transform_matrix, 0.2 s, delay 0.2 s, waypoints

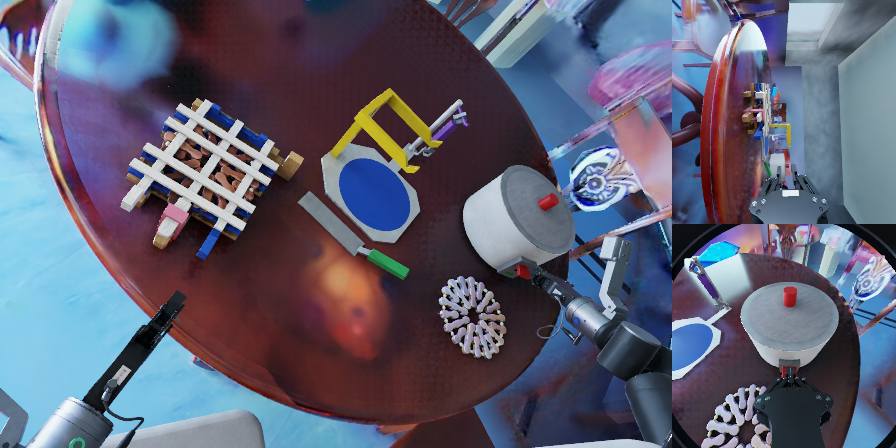R 327 -649 95, 74 -28 -61, -35 -93 0, 0. L 306 71 122, 74 -67 0, 0 1 100, 18. Camera 136 197 697, 38 -51 -77, -22 -86 46
right matrix: 0.573 -0.355 0.739 0.327 -0.219 -0.935 -0.279 -0.649 0.790 -0.002 -0.613 0.095; gripper: 0.000
left matrix: 0.668 0.003 0.744 0.306 0.744 0.005 -0.668 0.071 -0.006 1.000 0.001 0.122; gripper: 0.018

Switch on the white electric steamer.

right matrix: 0.574 -0.355 0.738 0.331 -0.218 -0.935 -0.280 -0.650 0.790 0.000 -0.614 0.075
left matrix: 0.668 -0.007 0.744 0.305 0.744 -0.002 -0.668 0.070 0.007 1.000 0.004 0.122; gripper: 0.019
